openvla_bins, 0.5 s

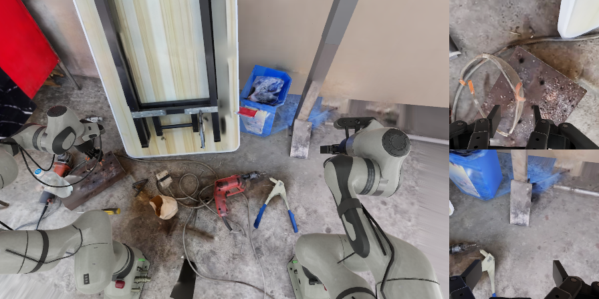R 409 3 979, 2 4 100, 100 -2 -2, 88. L -620 40 1282, 1 52 85, 93 30 -20, 45. Camera 1240, -1 -51 -86

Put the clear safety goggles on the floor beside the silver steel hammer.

128 128 128 128 128 128 255 129 138 146 128 127 128 131
